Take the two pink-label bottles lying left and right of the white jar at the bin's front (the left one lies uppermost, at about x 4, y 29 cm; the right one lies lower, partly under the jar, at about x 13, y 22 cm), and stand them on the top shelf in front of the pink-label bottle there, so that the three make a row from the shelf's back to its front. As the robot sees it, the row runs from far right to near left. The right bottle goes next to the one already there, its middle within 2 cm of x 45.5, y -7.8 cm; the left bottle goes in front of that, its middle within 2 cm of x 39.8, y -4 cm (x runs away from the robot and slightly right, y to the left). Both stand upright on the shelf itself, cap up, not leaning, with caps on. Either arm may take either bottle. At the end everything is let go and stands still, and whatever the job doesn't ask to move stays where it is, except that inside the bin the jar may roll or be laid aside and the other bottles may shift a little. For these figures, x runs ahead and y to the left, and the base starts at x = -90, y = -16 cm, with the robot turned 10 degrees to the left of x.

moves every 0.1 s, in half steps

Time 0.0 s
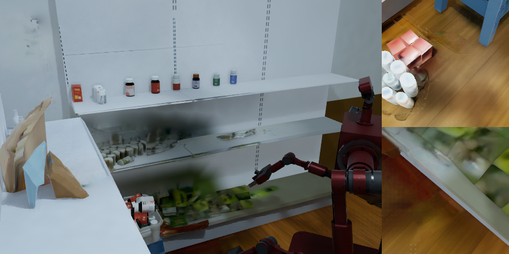C520 R600797780434569529539498592092e722756731 L525805580432567528537499593091e647759524 E500523

R498482490499498503500 L502490499500496500482 B500500502
R495470478498496505500 L500480496499494498482
R490450467499494507500 L502470495498490496495
R491438460500494509500 L504462494500486496500
R488426453499492512500 L505452496500484496500
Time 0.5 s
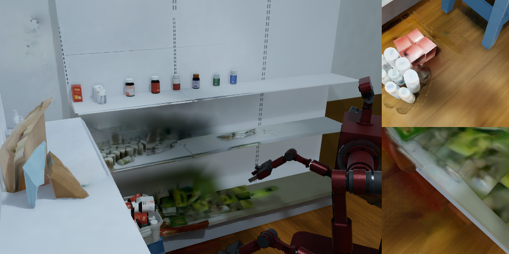C520 R598783773428564526534499594092e723757730 L526797580431569522529497596074e648759531 E500523

R485418447498490514500 L505448496500484496500
R485414447499492513500 L505446496500484496500
R488416448499492512500 L505446496500484496500
R485416447497490512500 L505448496500482496500
R484414448498490514500 L504446494500482496500
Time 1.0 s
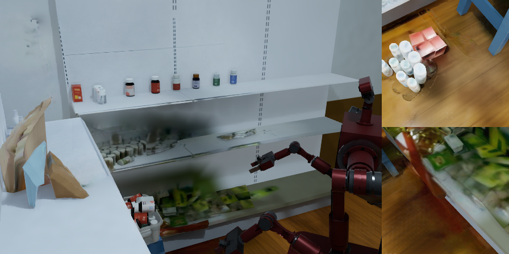C520 R594758759418554519524503597092e721757729 L528782578431572512512496599074e647758544 E500523

R484414450499490513500 L505446496500484496500
R484414450499490513500 L505446496500484496500
R484412450499490513500 L505444496500482496500
R484414448497490512500 L505444496498482496500
R484414448497492512500 L503446497498482496500
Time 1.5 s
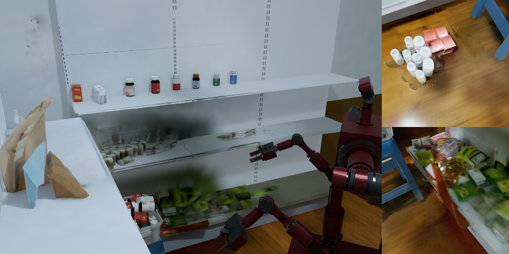C520 R590736746411544511514505599092e715756729 L530769577433575502497496600074e643756557 E500523

R484412450499492513500 L503446497500482496500
R484410450499490513500 L505444496500484496500
R484412450498490514500 L505444496500484496500
R484412448498490514500 L503444497501482497500
R484412448499490512500 L503444497501482497500
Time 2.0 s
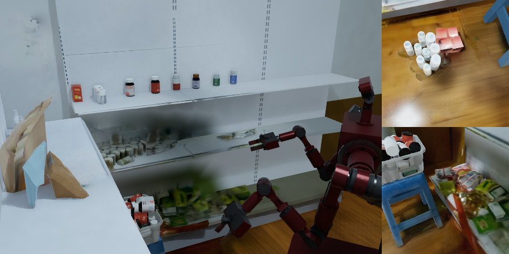C520 R586709731405530502503506600092e700752727 L532753576438578491479495598074e634749573 E500523

R484410448499490513500 L505444496500482496500
R482410449498490514500 L504442494500482496500
R483412451497490512500 L504442494500484496500
R484410450499490513500 L503444497500482496500
R484410448499490513500 L503444497500482496500
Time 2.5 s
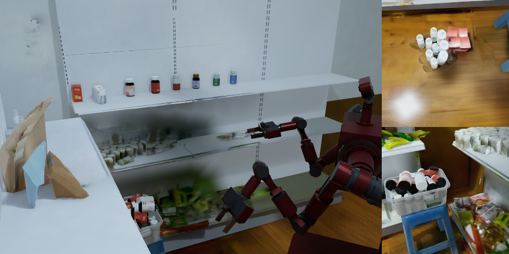C520 R582684718402517492493505600092e683744726 L533738576444581482463496593073e623739584 E500523

R484410448499488512500 L505442496499482498500
R484410448498488514500 L504442494499482498500
R484410448498490514500 L504444494500482496500
R484410448499490512500 L504442494500482496500
R484408448499490512500 L504442494500482496500
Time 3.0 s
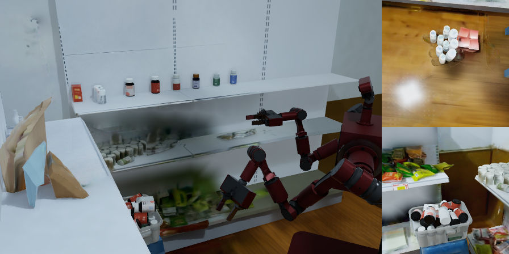C520 R578659704402504482482503598092e666732722 L535723574451583473448497586073e613728593 E500523

R484408448499490513500 L505442496500482496500
R484410448499488513500 L505442496501482497500
R485410447498488514500 L504442494501482497500
R485410447498490514500 L504442494500482496500
R486420454499490512500e460450459 L504448494498484496500
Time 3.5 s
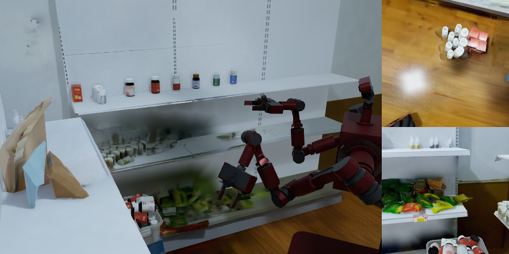C520 R574634690404491472472500596092e654719718 L537708574460585467435499576073e603715598 E500523

R486428458500492509500e465454456 L504454494499486498500
R489446465498494505500 L502464495499488498500
R493460475498494505500 L502474495499492498500
R495482489 L500486496
R497498497e499496483 L498496496
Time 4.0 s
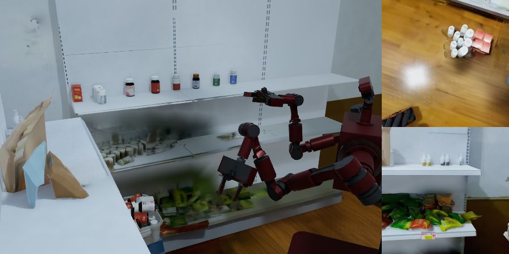C520 R572622684406485468468497595092e648712712 L538702574463586464430500572073e598708600 E500523

R497504499e499498483
R498504496
R497504497
R497504499
hold
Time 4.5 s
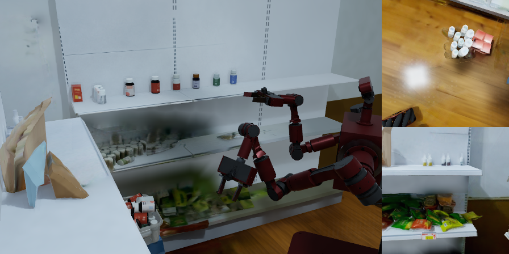C520 R572623684406485468468498595092e648712711 L538702573464586464430500572073e598708600 E500523

B505501498
B510502495
B514502493
B518503491
B518503490
B519503490
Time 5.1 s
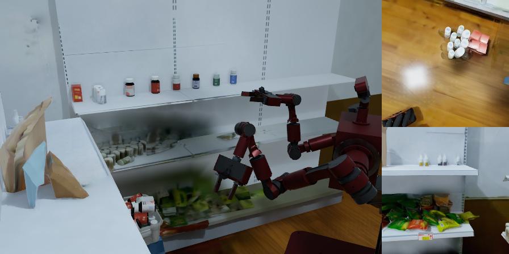C520 R569623687406485469469498595092e646712713 L533702577463586464431500573073e594708602 E500523

B519504490
B519504490
B519504490
B519504490
B519503490
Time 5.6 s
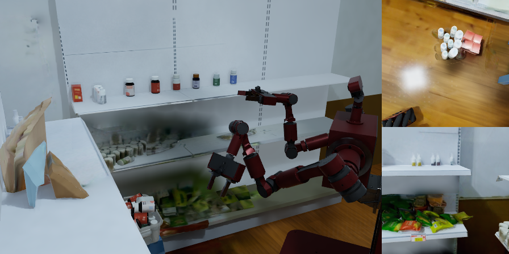C520 R565623692405485472472498596092e642712715 L527702582462586465433500574073e588708606 E500523

B519503490
B519503490
B519504489
B519504489
B519504489
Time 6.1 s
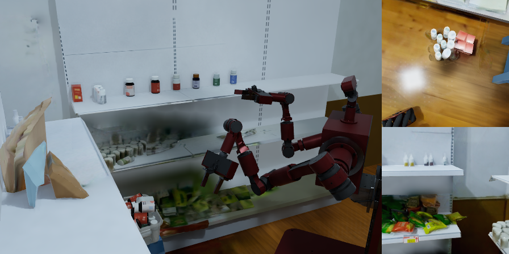C520 R561623697405485474474498597092e639712719 L520702588461586466435500576073e581708611 E500523

B519504490
B519504490
B518504490
B518504490
B518503490
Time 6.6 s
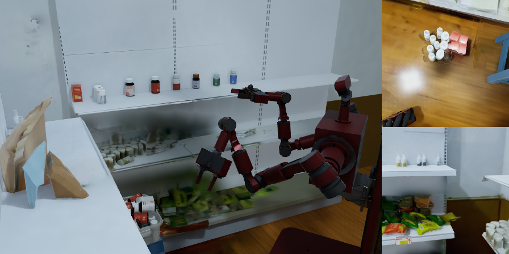C520 R557623702404485476476498597092e635712722 L513702595461586467437500577073e575708616 E500523

B519503490
B519503490
B519504490
B519504489
B519504489
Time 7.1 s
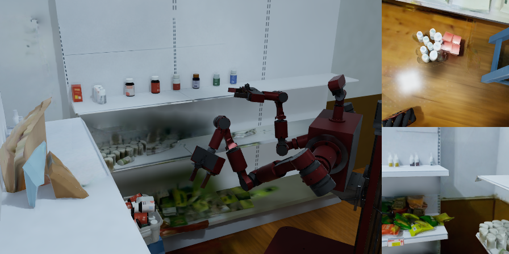C520 R553623708403485479479498598092e631712725 L506702601460586468438500579073e569708621 E500523

B519504489
B519503490
B519504490
B519503490
B519504490
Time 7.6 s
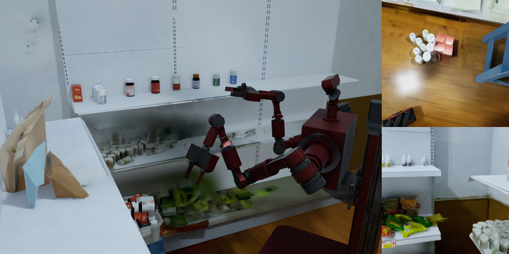C520 R549623713403485481481498598092e628712729 L500702608459586469440500580073e563708626 E500523

B519504490
B519504490
B518503489
B518503490
B518503490
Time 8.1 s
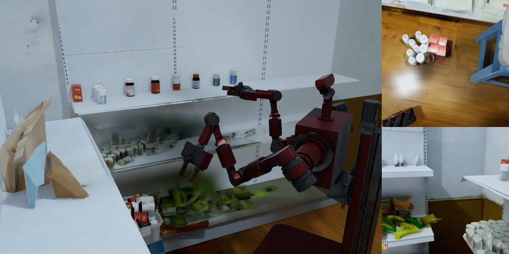C520 R545623718402485483484498599092e625712732 L494702614458586470442500582073e557708631 E500523

B519503490
B519503490
B519503489
B519503489
B519503490
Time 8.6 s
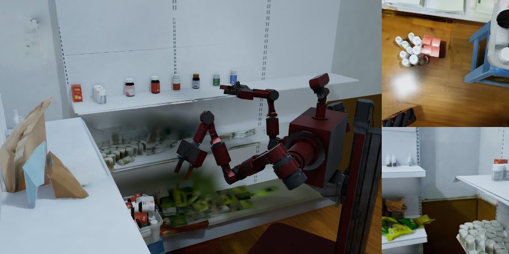C520 R542623724402485486486498599092e621712736 L487702621458586471444500583073e551708636 E500523

B519503490
B519503490
B519502490
B519502490
B519502490
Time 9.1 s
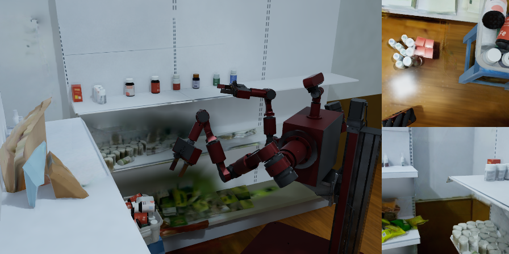C520 R538623729402485488488498599092e618712739 L481702628457586472446500584073e546708641 E500523

B519502489
B519502489
B519501489
B519501490
B519501490
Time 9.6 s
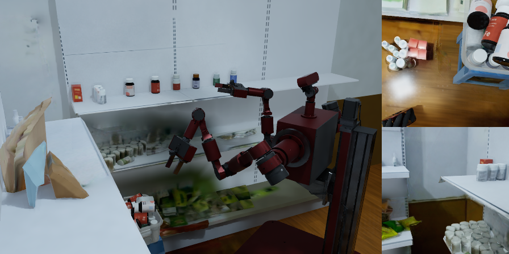C520 R535623734402485490491498600092e615712742 L476702634456586473448500586073e541708646 E500523

B519502490
B519502490
B519502490
B519502490
B519501490
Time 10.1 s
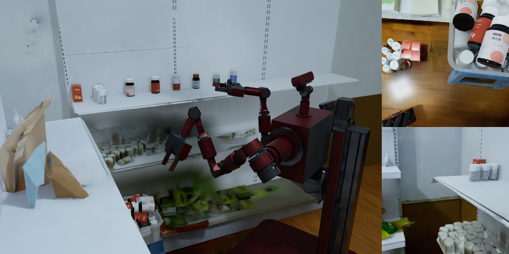C520 R532623740401485493493498600092e612712746 L470702642456586474451500587073e535708652 E500523

B519501489
B519501489
B519502490
B519502490
B520502490
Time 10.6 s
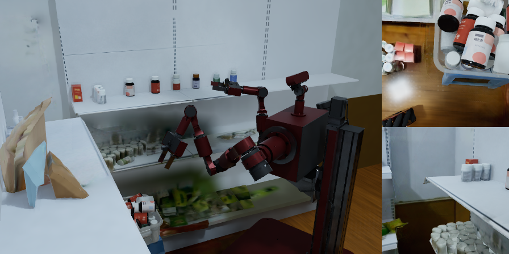C520 R529623746401485495496498600092e609712750 L465702649455586475453500588073e530708658 E500523

B520502490
B520501490
B519501489
B519501489
B519502489
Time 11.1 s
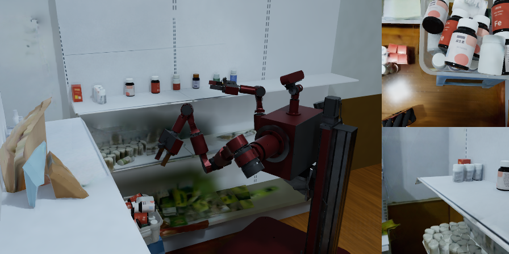C520 R526623752401485498498498600092e607712754 L460702657454586477455500589073e525708664 E500523

B519502490
B519502490
B519502490
B519502490
B519502490
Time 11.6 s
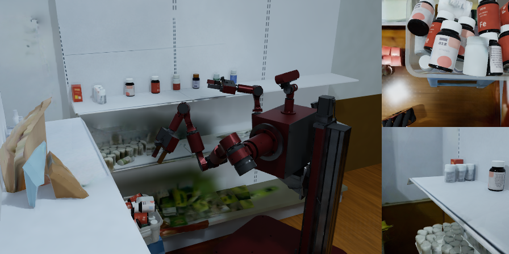C520 R523623758401485500501498600092e604712758 L455702664454586478457500590073e520708670 E500523

B519501490
B519501490
B519501490
B520502489
B520502489
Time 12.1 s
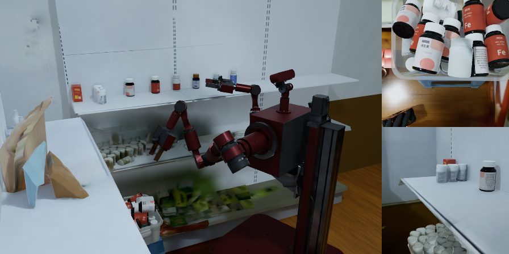C520 R521623764401485503503498600092e602712762 L450702672453586479459500591073e515708676 E500523

B520502490
B519502490
B519502490
B519502490
B519502489
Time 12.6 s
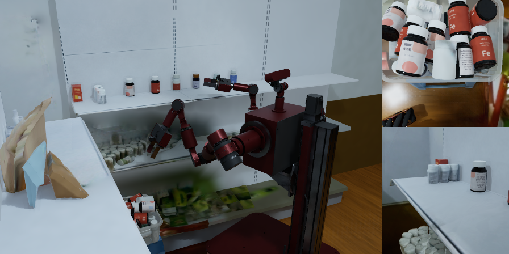C520 R518623770401485505505498600092e599712766 L445702680453586480462500592073e511708682 E500523

B514501492
B510500495
B505500497
hold
hold
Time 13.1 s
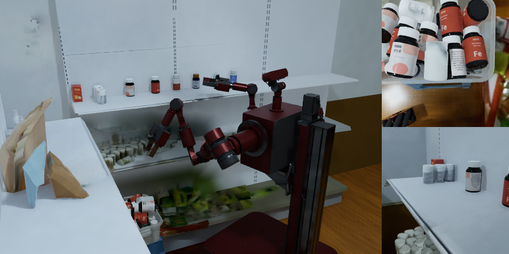C520 R517623773401485506507498600092e598712768 L443702684453586481463500593073e510709684 E500523

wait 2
L496514504e504510496
L486552512499496501500e515534484
L478602520496494502500e530564468
L481650526497496500500e546582452
L494682527500494497500e557590441
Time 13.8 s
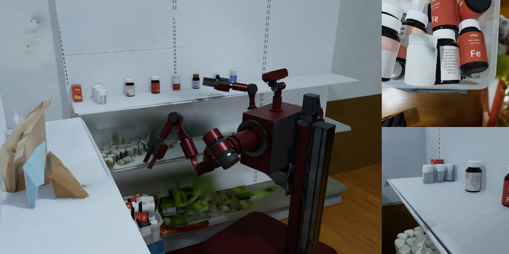C520 R518623773401485506507498600092e598712768 L440721688452585478458500591073e515720679 E500523

L510696521501494493500e559584438
L526690514503494491500e559574438
L533656506504494493500e550556448
L525596499503498494500e533532465
L513538498e512512487
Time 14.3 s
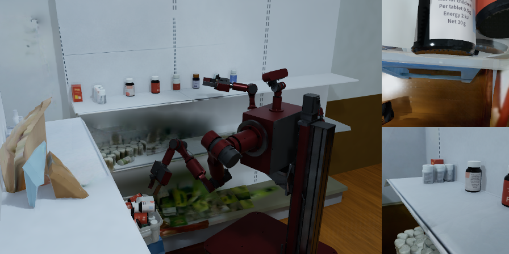C520 R518623773401485506507498600092e598712768 L445765691459588478453501588073e528737665 E500523

L503508500
hold
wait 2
L497510497505500491500
L493522493510500484500
L488522492512500476500
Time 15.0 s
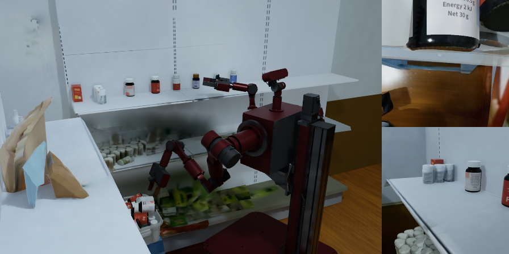C520 R518623773401485506507498600092e598712768 L444768691467593483454500589073e525736665 E500523

L486520492516500468500
L490510496511498483500
L490508496510500484500
L487516493515502470500
L489508495509498481500
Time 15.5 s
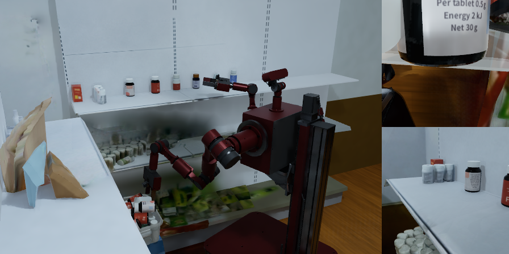C520 R518623773401485506507498600092e598712768 L441772689489599494454500589073e514732666 E500523

L489508495511498483500
L487516493516500471500
L487508496510500484500
L490508496509500481500
L490518493515500470500
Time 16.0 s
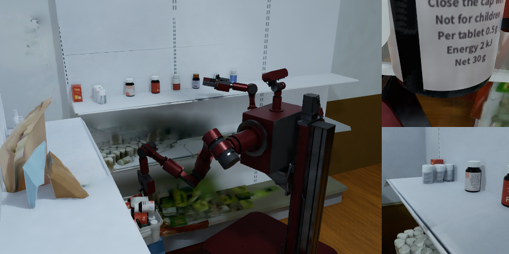C520 R518623773401485506507498600092e598712768 L439776688510599505454500589073e504729665 E500523

L489510495511500483500
L491510497504500493500
L491522497504500493500
L491518495504500493500
L494514497
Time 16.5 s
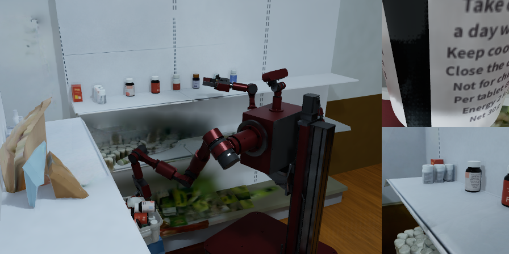C520 R518623773401485506507498600092e598712768 L438779687519598510454501589073e497727663 E500523

L496514499
L499508499500500500460
L500502500500500500460
L500502500499500501460
L501502499499500501460
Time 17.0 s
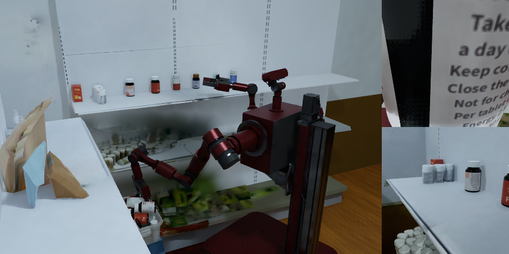C520 R518623773401485506507498600092e598712768 L437781688519598510454500589059e496727663 E500523

L499500499500500500460
L500486500
L503474503
L504458507
L504444510
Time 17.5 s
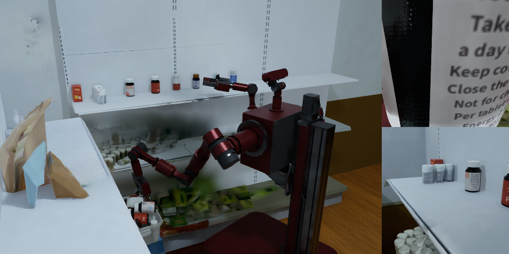C520 R518623773401485506507498600092e598712768 L437774688519598510453500589059e496725665 E500523

L502444510
L503448508
L502472504
L500494503
hold
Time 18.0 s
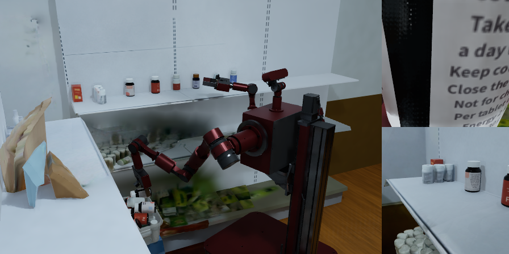C520 R518623773401485506507498600092e598712768 L437766689519598510454500589059e495722667 E500523

hold
L500478503500502503490
L502454507
L502436516503508511490
L499424521505512521490
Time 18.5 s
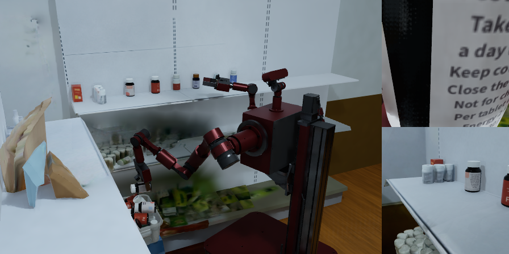C520 R518623773401485506507498600092e598712768 L438755691513599510457496590059e495719670 E500523

L496424524505516527490
L495424526504518531490
L496424524504518531490
L496426527505518530490
L495426528505518530490
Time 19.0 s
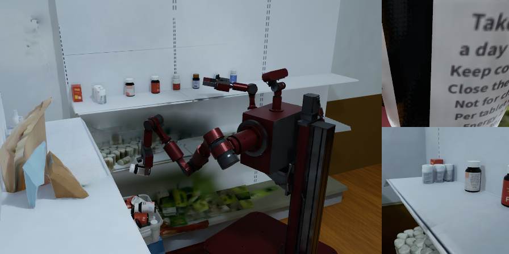C520 R518623773401485506507498600092e598712768 L436734699486598515476482595059e499717674 E500523

L495426528505518530490
L494426527504518531490
L495424528504518531490
L494424530505518530490
L494424530505518530490
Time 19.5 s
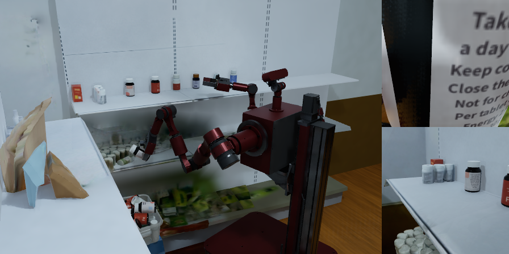C520 R518623773401485506507498600092e598712768 L435713706463590523499475597059e499715677 E500523

L494424530504518531490
L494424530504518531490
L495426528505518530490
L495426528505518530490
L495424531505518530490
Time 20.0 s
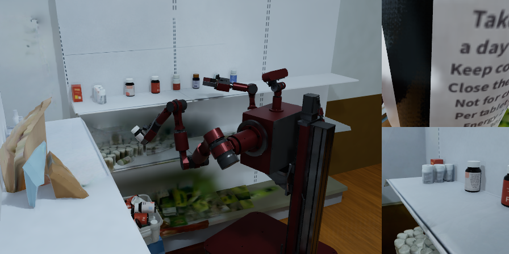C520 R518623773401485506507498600092e598712768 L433693715444575535524474594059e496712678 E500523

L495422531505518530490
L496422530504518531490
L496424530504518531490
L496424530506518531490
L499424530506518531490
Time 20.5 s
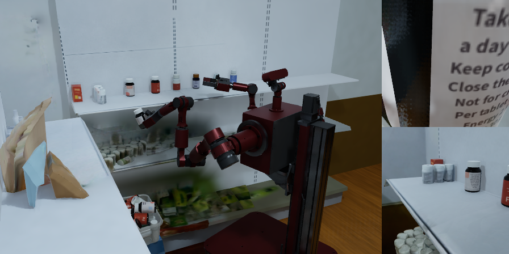C520 R518623773401485506507498600092e598712768 L432674722433556548544479587059e492709678 E500523

L499424530504518531490
L499424530504516531490
L499422530505516530490
L501422528505518530490
L502418530505518530490
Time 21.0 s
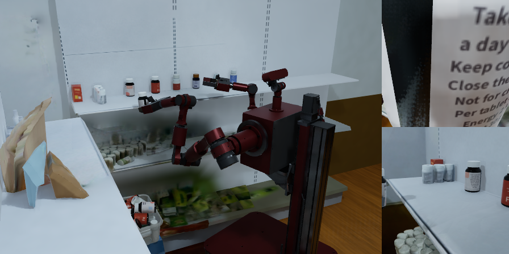C520 R518623773401485506507498600092e598712768 L432650731429531563564492576059e485704676 E500523

L504416531505518530490
L505422527503512520490
L503432523502506510490
L503462514
L500490503
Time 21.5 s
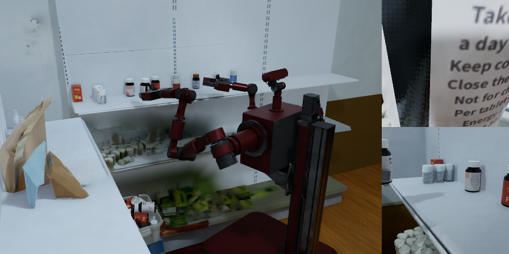C520 R518623773401485506507498600092e598712768 L433634737430520569570500571059e480697677 E500523

hold
hold
L497500509e500496503
L490496534497502503490e497492503
L478490564496506504490e494484503
L465490589497510503490e493478504
